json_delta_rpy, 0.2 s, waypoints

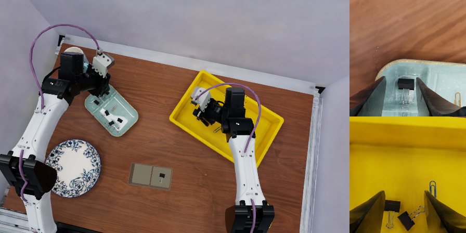R 565 -92 56, 27 73 -62, 95 -30 5, 40. L 585 290 52, 51 -29 -81, -47 -88 2, 31. Camera 347 -47 882, 20 5 -98, 21 -98 0

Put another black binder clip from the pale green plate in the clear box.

{"right": {"position": {"x": -3.4, "y": 4.3, "z": 4.1}, "rotation": {"roll": 1.4, "pitch": 0.1, "yaw": 0.8}, "grip": 0.47}, "left": {"position": {"x": 1.7, "y": 0.4, "z": 3.7}, "rotation": {"roll": -0.3, "pitch": -0.4, "yaw": 0.2}}}
